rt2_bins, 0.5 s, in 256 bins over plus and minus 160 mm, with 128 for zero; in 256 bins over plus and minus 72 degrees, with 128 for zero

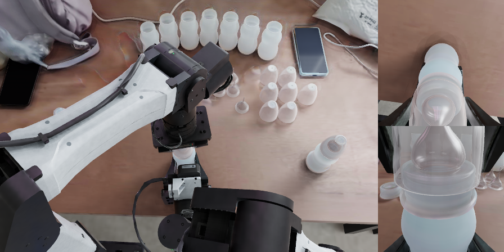R 213 46 49, 99 12 -8, 12 -99 2, 45. L 222 49 121, -2 2 -100, 21 -98 -2, 43. Camera -5 -1 704, 42 6 -91, 5 -100 -4

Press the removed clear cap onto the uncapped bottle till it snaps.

0 127 129 128 128 128 129 158 128 128 117 128 128 128 163
